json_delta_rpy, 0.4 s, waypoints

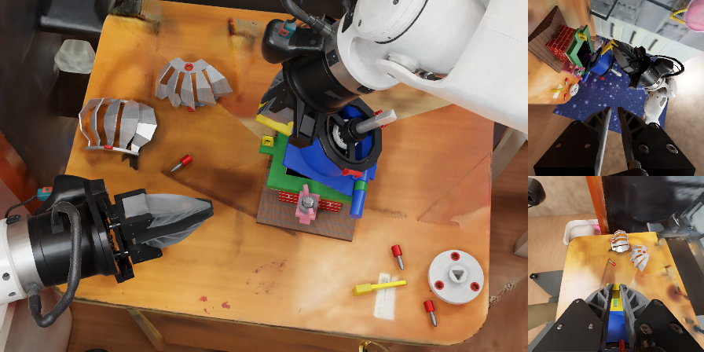R 487 0 190, 13 53 -84, 97 -24 0, 12. L 348 77 231, 27 -96 -3, 28 5 96, 11. Camera 95 19 924, 39 -1 -92, -2 -100 0

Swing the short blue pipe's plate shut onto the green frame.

{"right": {"position": {"x": 4.3, "y": 17.7, "z": -27.5}, "rotation": {"roll": -12.2, "pitch": 3.0, "yaw": 0.1}, "grip": 0.00}, "left": {"position": {"x": -0.1, "y": 0.0, "z": -0.1}, "rotation": {"roll": -0.1, "pitch": -0.1, "yaw": 0.0}}}
